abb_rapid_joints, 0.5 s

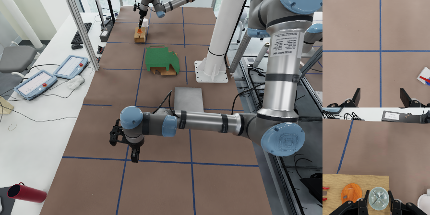R joints 66 -75 78 -51 118 41, 664 -575 100, 34 1 -94, 4 -100 0, 45. L joints -91 -90 -93 -91 -137 -2, 506 812 233, 4 -1 -100, -3 -100 1, 88. Camera 378 1109 1013, 2 -58 -82, -100 -4 -1
T_ROB_R: MoveAbsJ [65.5,-75.2,78.4,-51.4,117.7,40.8], vmax, fine, tool0;
T_ROB_R: g_MoveTo 44.6;
T_ROB_L: MoveAbsJ [-90.6,-89.9,-93.0,-91.0,-137.2,-1.9], vmax, fine, tool0;
T_ROB_L: g_MoveTo 87.8;

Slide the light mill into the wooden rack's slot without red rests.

T_ROB_R: MoveAbsJ [65.8,-75.3,78.7,-51.6,117.9,40.6], vmax, fine, tool0;
T_ROB_R: g_MoveTo 64.5;
